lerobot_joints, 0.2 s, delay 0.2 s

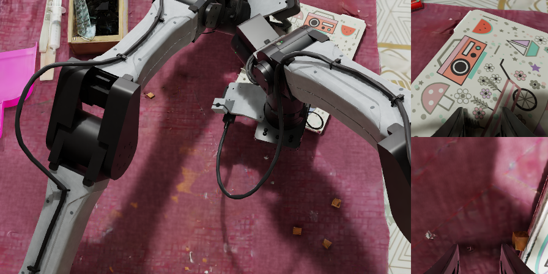R joints 34 122 90 -59 -1 -40, 327 -64 14, -2 0 -100, 96 -27 -2, 35. L joints -24 153 128 -29 44 45, 515 -75 24, 10 -81 -58, -99 -11 -1, 30. Camera 1 -2 840, 36 7 -93, 2 -100 -6
{"right_j1.pos": 34.0, "right_j2.pos": 121.8, "right_j3.pos": 89.5, "right_j4.pos": -58.6, "right_j5.pos": -0.6, "right_j6.pos": -40.5, "right_grip.pos": 35, "left_j1.pos": -24.3, "left_j2.pos": 153.4, "left_j3.pos": 128.4, "left_j4.pos": -29.4, "left_j5.pos": 44.2, "left_j6.pos": 44.5, "left_grip.pos": 30}

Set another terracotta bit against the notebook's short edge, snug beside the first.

{"right_j1.pos": 36.3, "right_j2.pos": 108.9, "right_j3.pos": 77.5, "right_j4.pos": -57.3, "right_j5.pos": 0.8, "right_j6.pos": -49.5, "right_grip.pos": 36, "left_j1.pos": -24.3, "left_j2.pos": 155.5, "left_j3.pos": 127.8, "left_j4.pos": -29.7, "left_j5.pos": 41.9, "left_j6.pos": 45.2, "left_grip.pos": 29}
